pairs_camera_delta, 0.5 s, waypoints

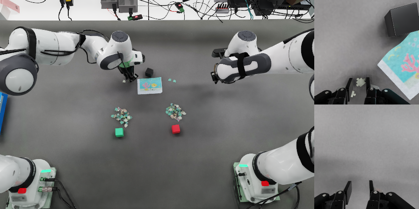R 342 -129 1086, -2 39 92, 99 -14 8, 35. L -165 -151 1160, -2 40 92, 79 56 -23, 28. Camera 1024, 2 -40 -92

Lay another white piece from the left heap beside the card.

R: position x=+0 y=+0 z=+0 rotation rx=+0.0 ry=+0.1 rz=-0.1 grip=+1 | L: position x=+3 y=+33 z=-42 rotation rx=+0.4 ry=-0.2 rz=-0.2 grip=-1
